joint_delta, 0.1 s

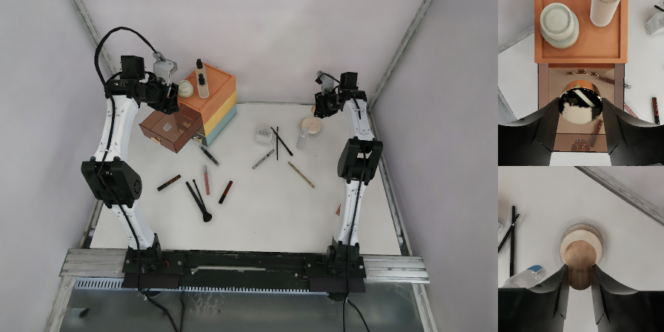R joints -5 142 136 -46 -27 -29, 601 -296 124, 59 41 -70, 55 -83 -2, 25. L joints 2 109 117 -55 22 23, 480 271 277, 65 -37 -67, -50 -86 -1, 55. Camera -196 -7 989, 52 0 -86, 2 -100 1

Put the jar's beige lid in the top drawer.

R499514457584469489496 L501502496504502501459
